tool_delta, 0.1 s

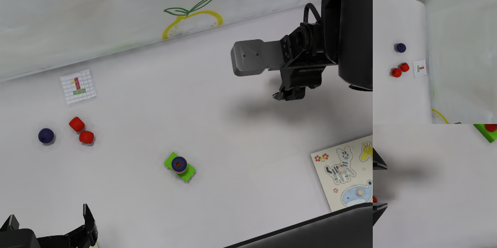R 172 832 245, -15 99 -1, -13 -1 99, 46. L -215 755 12, -11 60 79, 99 0 14, 107. Camera 928, 0 98 19, 100 0 0

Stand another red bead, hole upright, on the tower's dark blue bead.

R472523504501484480501
